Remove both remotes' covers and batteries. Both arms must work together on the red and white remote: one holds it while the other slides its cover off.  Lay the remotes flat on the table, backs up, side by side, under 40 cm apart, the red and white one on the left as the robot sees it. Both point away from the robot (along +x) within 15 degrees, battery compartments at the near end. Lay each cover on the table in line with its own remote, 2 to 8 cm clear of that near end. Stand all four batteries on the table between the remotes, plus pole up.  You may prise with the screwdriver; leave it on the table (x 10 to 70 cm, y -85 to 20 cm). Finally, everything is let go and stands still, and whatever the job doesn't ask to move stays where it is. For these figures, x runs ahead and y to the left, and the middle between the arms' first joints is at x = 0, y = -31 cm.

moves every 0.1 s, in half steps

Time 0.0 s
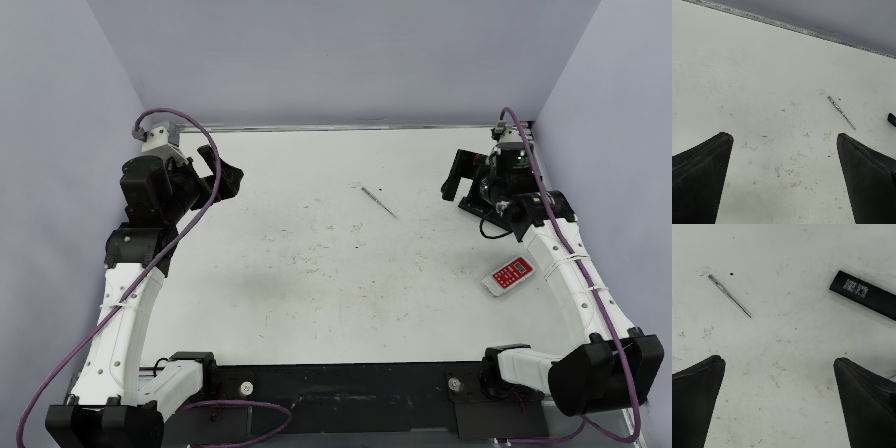C558 R564677384492563578597524491090 L437657381521533592591458494090

R480518514498490496493
R463538529493480492493
R449550540491474488495
R435552550494466487492
R427538555500462488493
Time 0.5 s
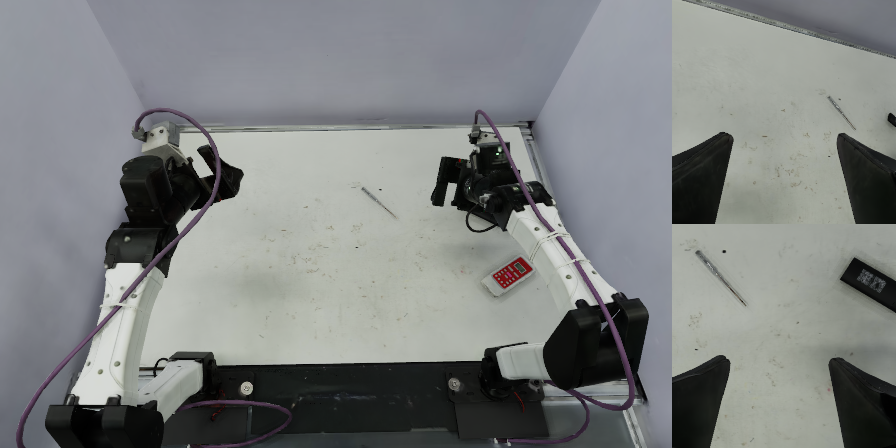C558 R559689388488571569598518498079 L437657381521533592591458494090

R431520560506462490495
R428512565510462490492
R424504572512460491492
R425498570514462492494
R424502572511460493492
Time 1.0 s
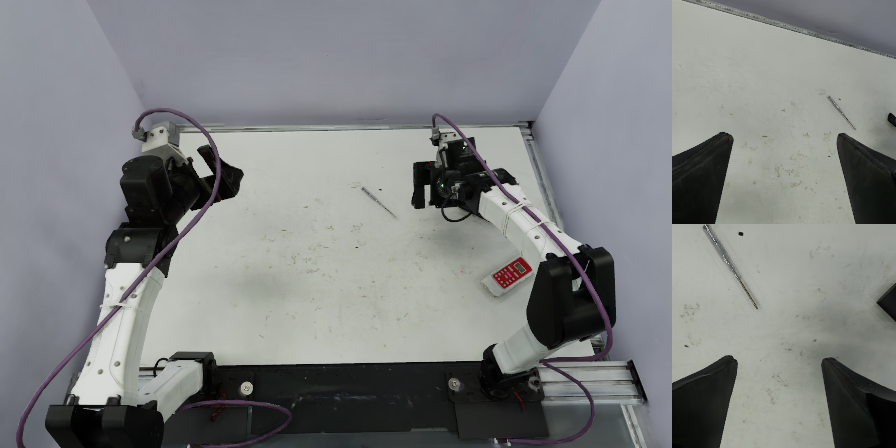C558 R548700395480577561598511517068 L437657381521533592591458494090

R423508571509460492493
R425508568508462493495
R421512566507460492492
R420514563507460492492
R423512562507460492494
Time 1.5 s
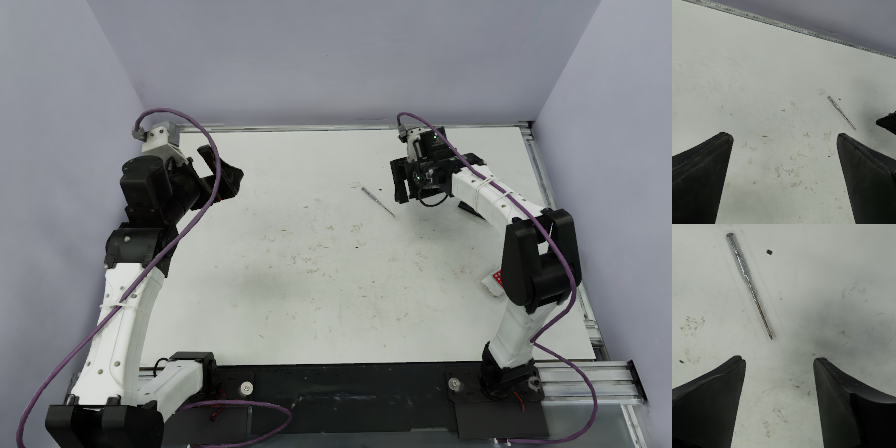C558 R538708406474580554593506536055 L437657381521533592591458494090

R422518557503460490492
R425522551500460491493
R429522545500462491495
R445512528501470494500
R452508519499472495492
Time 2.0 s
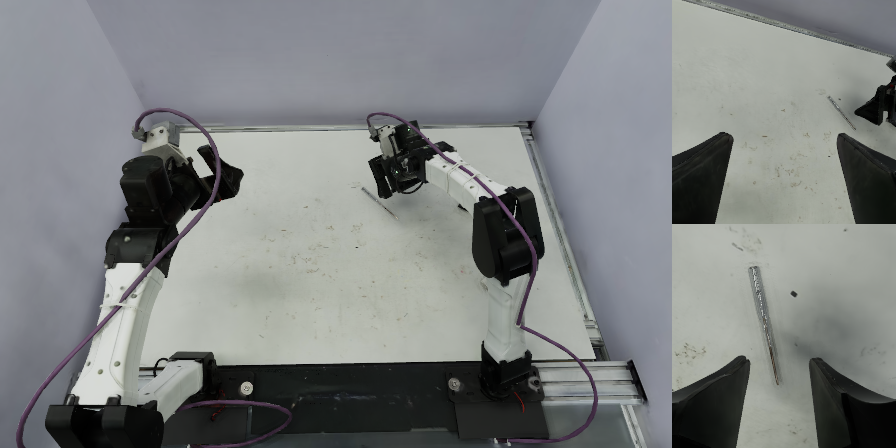C558 R528717415469583547585502552047 L437657381521533592591458494090

R455500518500476496492
R452498523502476497494
R455502518501478498500
R457504510499480497500
R463500509499482497500
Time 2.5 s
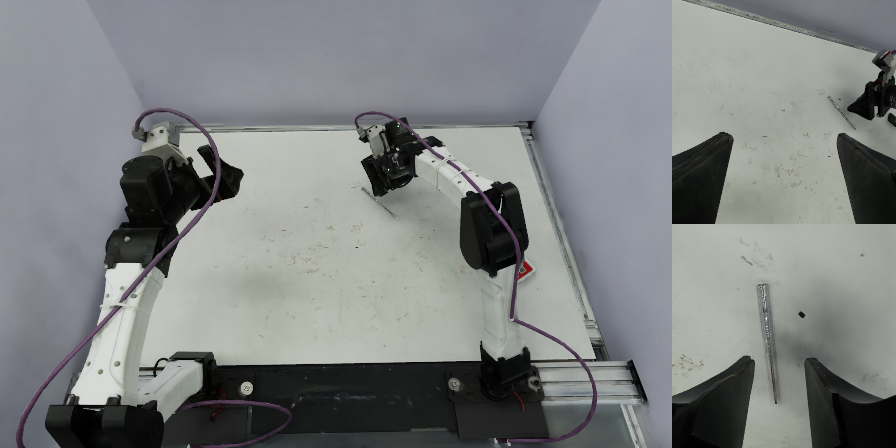C558 R524720419468584543581500559040 L437657381521533592591458494090

R465496510501484498500
R465494510500484500500
R465494510500484500500
R467494506500486500500
R469492501502488501500
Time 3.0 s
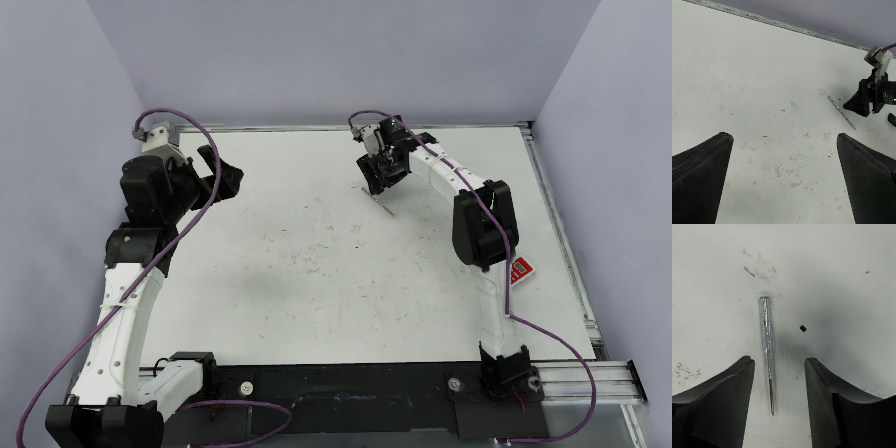C558 R522722421468585541578500563040 L437657381521533592591458494090

R471490498502490501500
R473486499503490502500
R475486500502490504500
R477486501502492504500
R477486501502492504500
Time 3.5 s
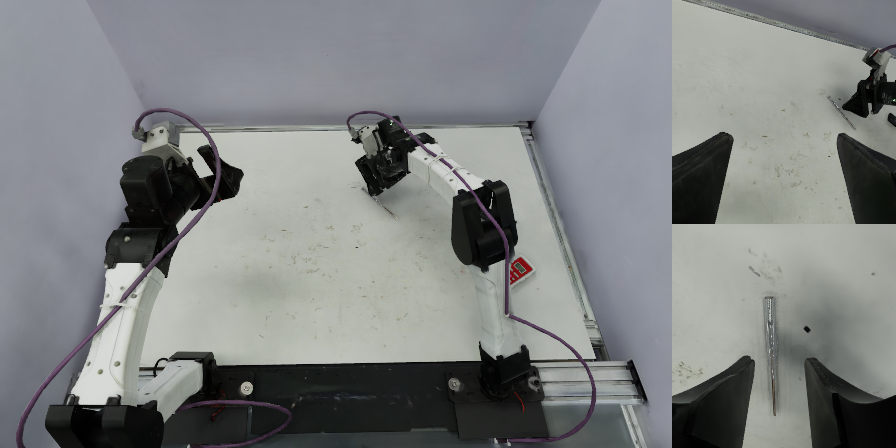C558 R521721420467585540577500564040 L437657381521533592591458494090

R478486502503494502500
R483490502
R491498500
hold
R504504500
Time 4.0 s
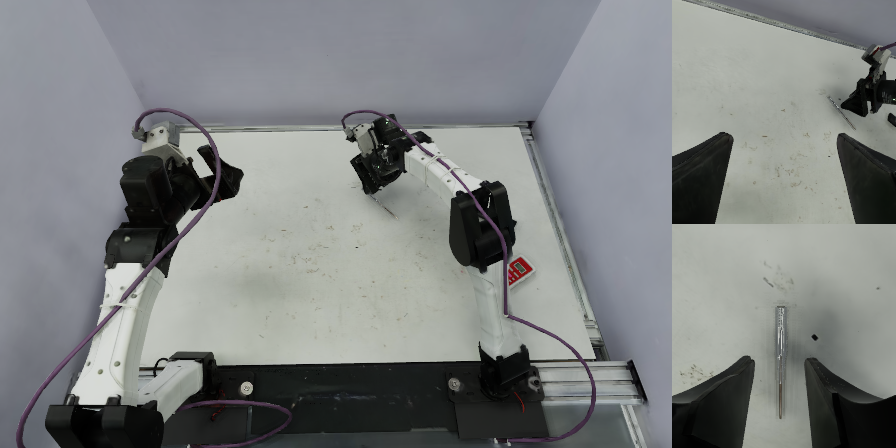C558 R518720420465584540575500566040 L437657381521533592591458494090

R506504501
R504502500
R504500500
R504500500
R503500502
R503500502
R503500502
R503500502
R503516502494500494500
R502530501488500489500
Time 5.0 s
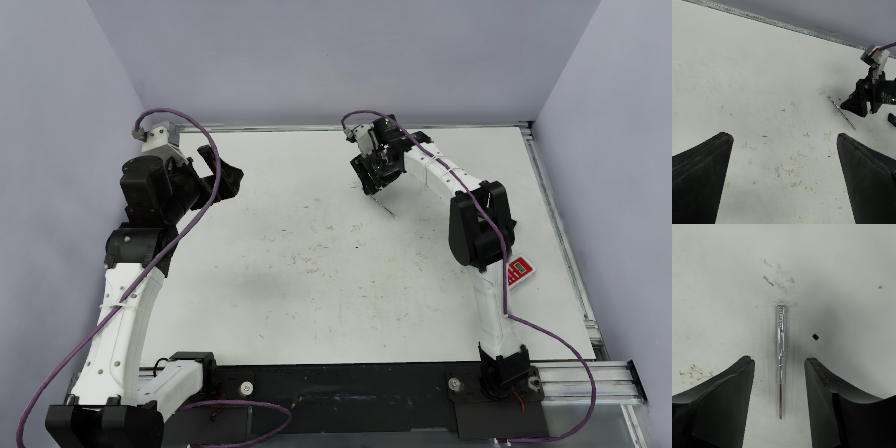C558 R518721421465585539575500566040 L437657381521533592591458494090

R502542501483500486493
R505546496482500483493
R507540488482498483495
R506522485489498487500
R502512488493498489500
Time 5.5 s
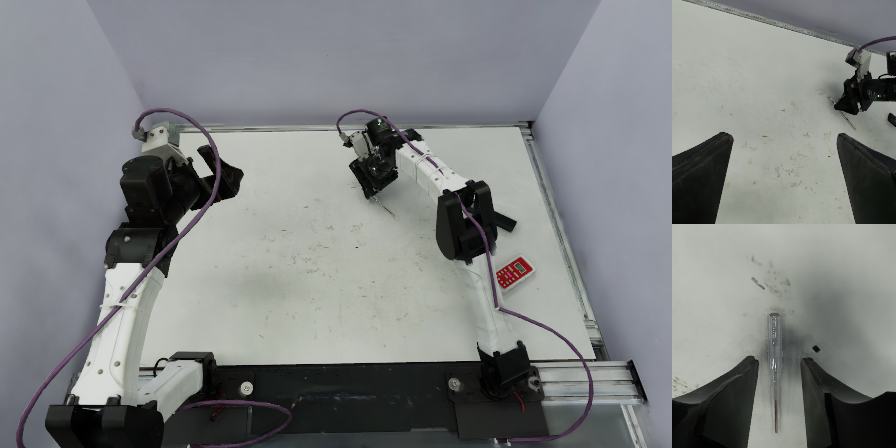C558 R518728421471591531575501566034 L437657381521533592591458494090

R500510488494498490500
R497512494494498490500
R494520494493498489500
R496524491491496488500
R497520489493496489500
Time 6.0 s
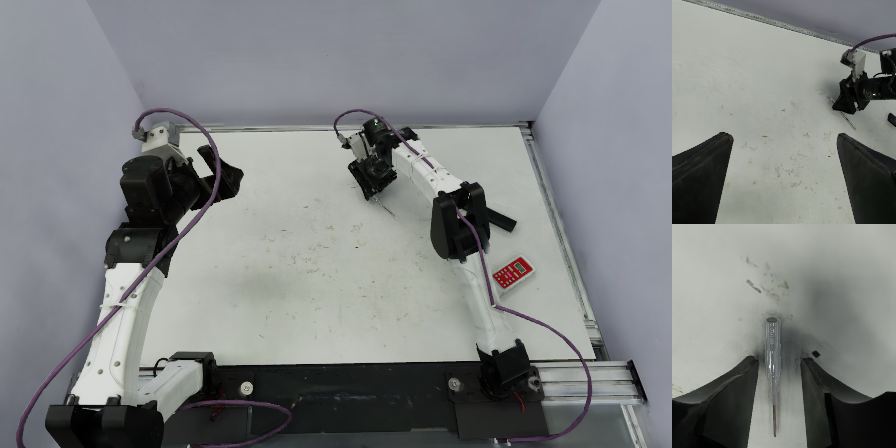C558 R518731422474593528575501566034 L437657381521533592591458494090

R499512486494496490500
R498502487497498494500
R498500492499498495500
R495500493
R496498495
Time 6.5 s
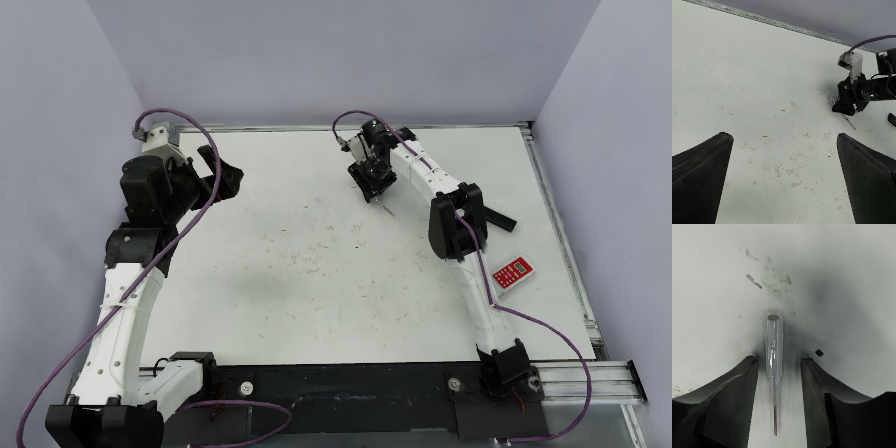C558 R519732421476594526575501566034 L437657381521533592591458494090

R496500495
R498500496
hold
hold
hold
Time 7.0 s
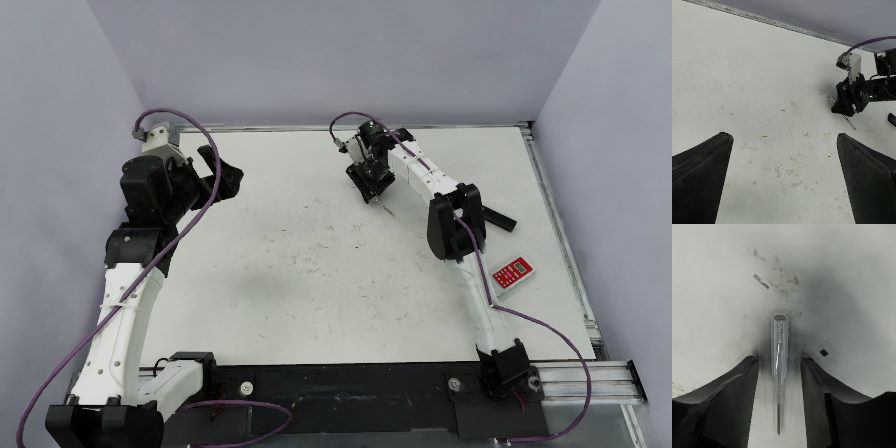C558 R518732420477594526574500567034 L437657381521533592591458494090

hold
R500500500500500500466
R500500500500500500466
R500500500500500500480
R500500500500500500490
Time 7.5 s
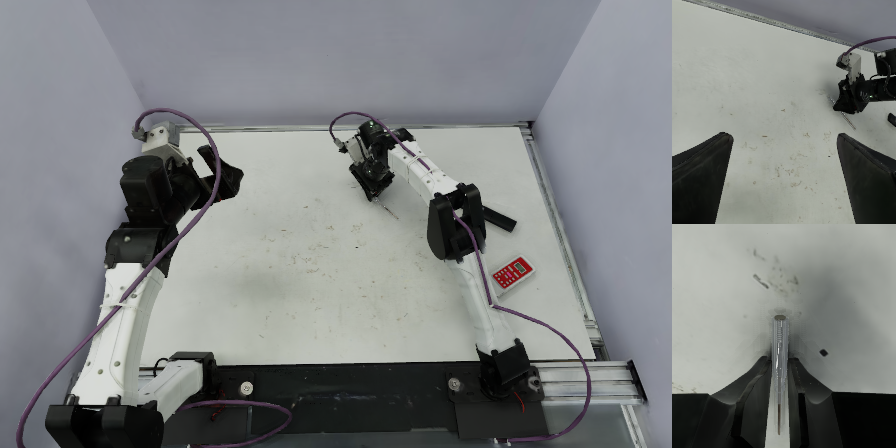C558 R518732420477594526574499567011 L437657381521533592591458494090

R500500500500500500490
R500500500500500500490
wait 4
R503470499
R501438498
R512432495502484501490
R521440487502468501490
R535472471497454498490
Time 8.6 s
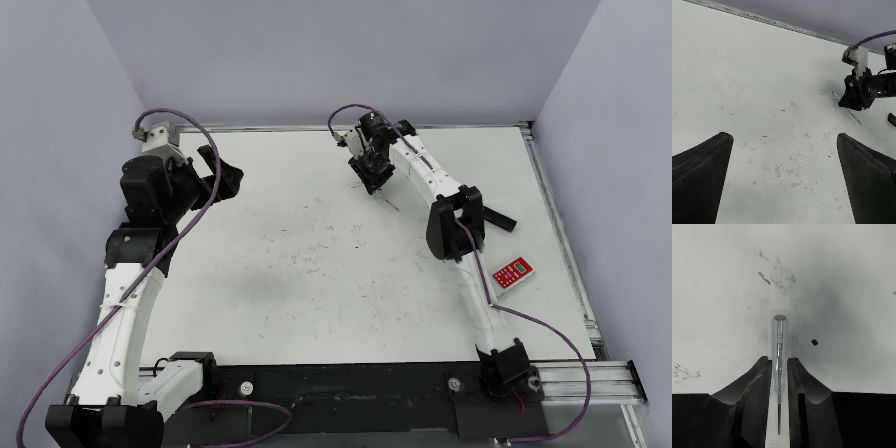C558 R518727420476594525568498573011 L437657381521533592591458494090

R541474468496448500490
R542462475501444503490
R541446484505444507490
R538442485508442509490
R534446480507442508490
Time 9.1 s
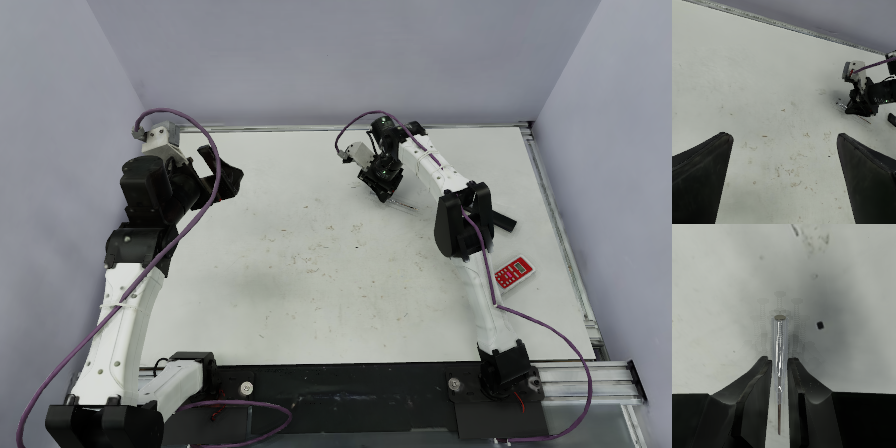C558 R526728416473595513542500591011 L437657381521533592591458494090

R534452476504440509490
R532456477504440509490
R534460473502440508490
R538462469501442507490
R537458468501442507490
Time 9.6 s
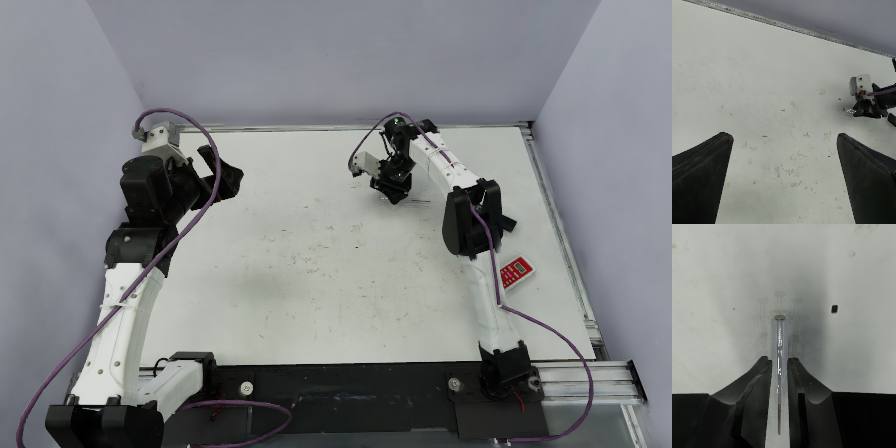C558 R532728414470595503509500600011 L437657381521533592591458494090

R537458468502440508490
R536458465500440509490
R534458464500440509490
R534458464500442509490
R534458464500442509490
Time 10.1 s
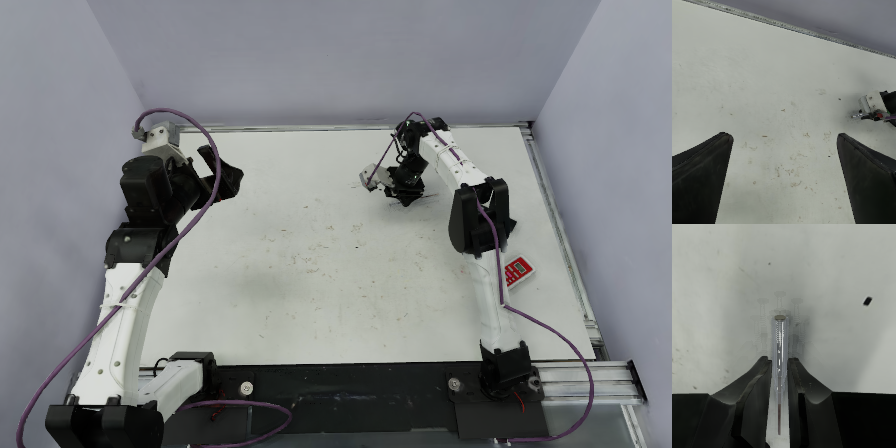C558 R539728411471595492474500597011 L437657381521533592591458494090

R534466464500442509490
R536474461498444508490
R527486465496460507490
R517492470496474507490
R510492478499486506490
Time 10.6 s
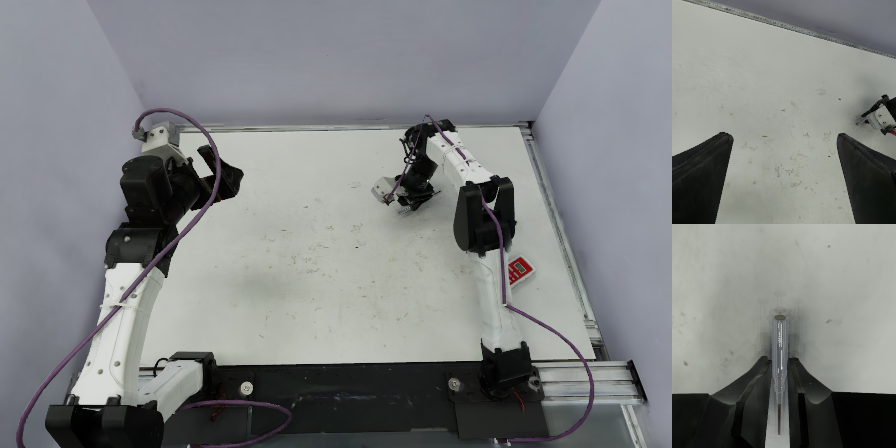C558 R543731408473595483450501586011 L437657381521533592591458494090

R508488482499494506490
R505486487501498507490
R506486490499502506490
R504492489499502506490
R504498489499502506490
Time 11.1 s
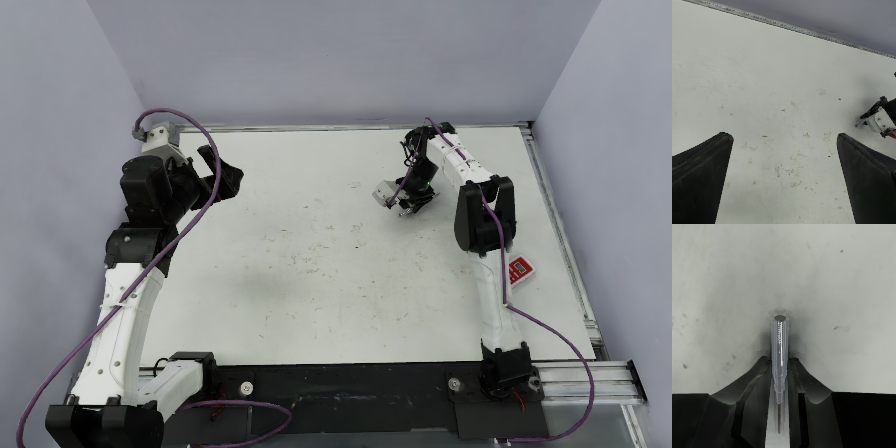C558 R544732408473595483447501585011 L437657381521533592591458494090

R504502489497502505490
R505502487497502505490
R505502487495502504490
R505502487495502504490
R505502487495502504490
R505500487495502504490
R507502488495502504490
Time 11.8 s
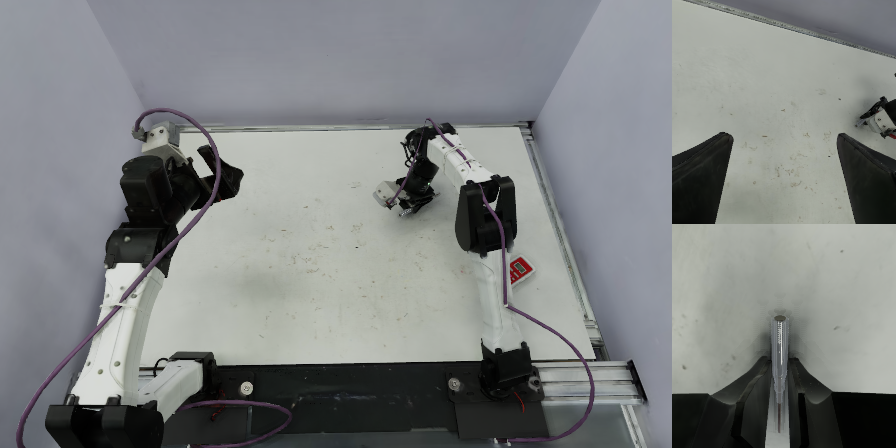C558 R544732408473595483447500585011 L437657381521533592591458494090

R505502487
R501502487
R500502488
R500502488
R501502489
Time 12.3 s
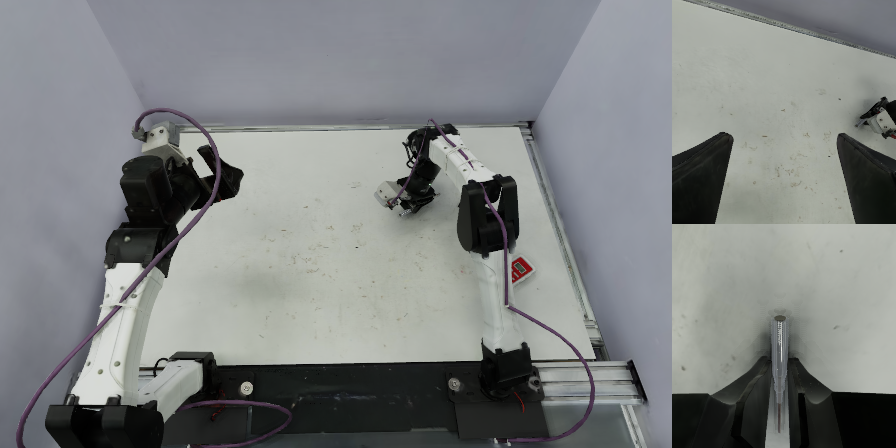C558 R544732408471594484447498585011 L437657381521533592591458494090

R501502489
R501502489
R501502489
R501502489
R503502490
R503502490
R503502490
R502502492
R502502492
R502502492
R503502495
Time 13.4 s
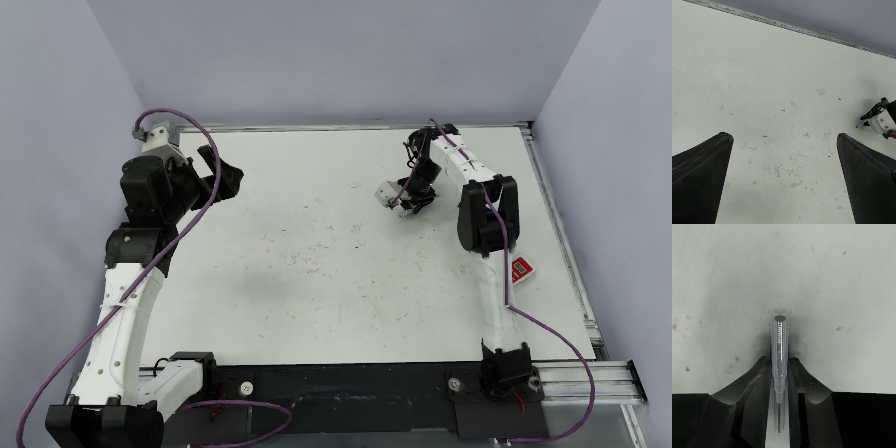C558 R544732407470594483447499585011 L437657381521533592591458494090

R502502497
hold
R500502504
R501502507
R501502507
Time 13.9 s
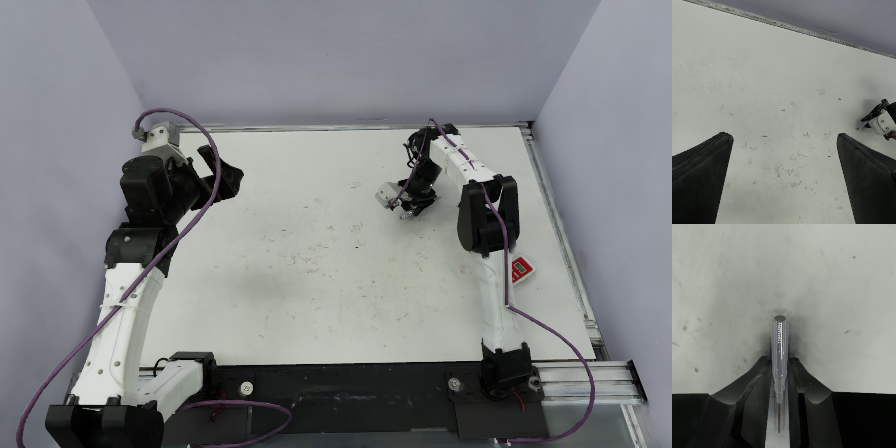C558 R544732405471594480447501585011 L437657381521533592591458494090

R500502509
R499502511
R499502511
R500500512504502500516
R501502510504502500516
R501502510504502500514
R499500511
